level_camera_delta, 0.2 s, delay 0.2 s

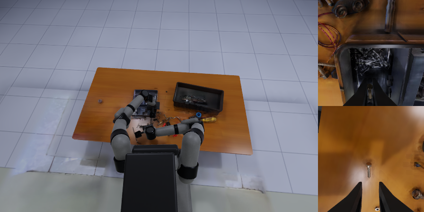R -91 1224 421, 0 100 1, -26 -1 96, 18. L -73 1239 644, -1 100 0, -100 -1 5, 6. Camera 1261, -2 87 48, 100 2 0

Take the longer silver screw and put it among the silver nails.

R502501499499501500502 L500500500500500500513
